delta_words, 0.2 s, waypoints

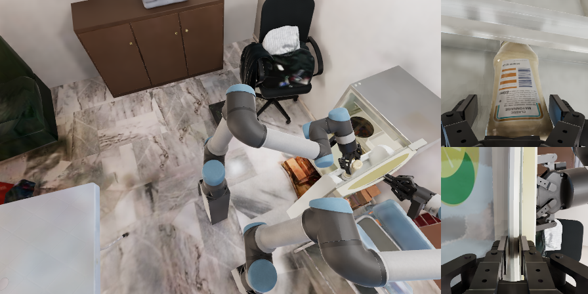R 713 910 363, -43 47 77, -19 -88 43, 11. L 629 986 452, 43 72 -55, 77 2 64, 70. Camera 1177, 0 87 50, 100 0 0

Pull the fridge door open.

R right 0 tipaway 0 close 11 L left 27 up 37 away 42 ccw 1 open 1
